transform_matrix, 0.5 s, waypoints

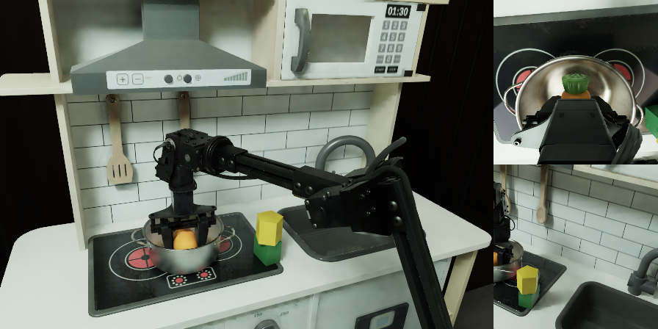R 368 166 32, -2 -1 -100, -13 -99 1, 36. Camera -102 290 358, 84 -40 -38, -42 -91 4
matrix: 0.992 -0.126 -0.016 0.368 -0.126 -0.992 -0.009 0.166 -0.014 0.011 -1.000 0.032; gripper: 0.036

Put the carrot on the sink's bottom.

matrix: 0.991 -0.117 0.070 0.367 -0.120 -0.992 0.031 0.170 0.066 -0.039 -0.997 0.093; gripper: 0.000
